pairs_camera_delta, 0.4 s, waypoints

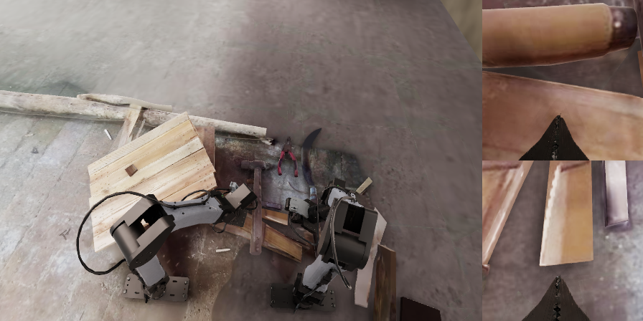R 190 218 1009, -55 37 75, 23 -79 57, 0. L -25 196 1010, 10 23 97, 95 26 -16, 0. Camera 977, 2 -55 -83

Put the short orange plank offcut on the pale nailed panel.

R: position x=+2 y=-5 z=+4 rotation rx=+1.0 ry=+0.4 rz=-0.2 | L: position x=-6 y=+7 z=+4 rotation rx=-1.3 ry=-1.0 rz=+0.6
